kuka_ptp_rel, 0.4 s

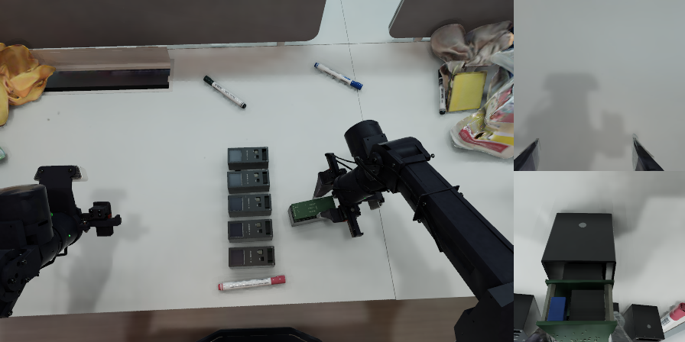R joints 14 111 86 -61 -25 92, 352 -145 72, -6 42 -91, -98 -19 -2, 34. L joints 0 72 56 -37 0 1, 338 304 142, 57 -1 -82, 0 -100 1, 60. Camera 158 -3 756, 38 -2 -93, -3 -100 1

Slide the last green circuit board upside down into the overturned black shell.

R: PTP_REL {A1 -0.52, A2 1.04, A3 -0.52, A4 0.99, A5 -1.23, A6 -0.76}
R: GRIP(0.0)
L: GRIP(60.9)
